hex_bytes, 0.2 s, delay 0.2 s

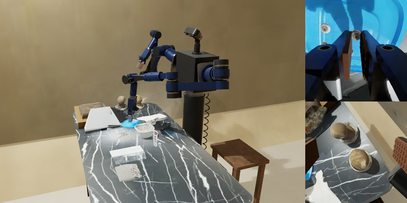R -125 522 2276, -52 83 -20, 21 35 91, 74. L -162 805 1811, -12 99 2, -26 -1 -96, 9. Camera 847, 0 34 94, 100 0 0

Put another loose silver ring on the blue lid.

8008008008008008000328027F482E800800800E9E
